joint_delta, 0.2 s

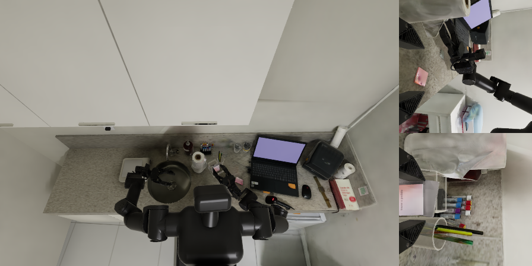R joints -11 -40 60 -83 -33 -29 -13, 456 -94 69, 85 50 -17, 50 -86 0, 59. L joints -19 46 -29 -61 44 -29 -101, 334 230 160, -20 -96 -17, -98 21 0, 64. Camera -112 36 1460, 54 0 -84, -1 -100 -1

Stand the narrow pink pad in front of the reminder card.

R501494499488499506497502 L500500500500500500500501
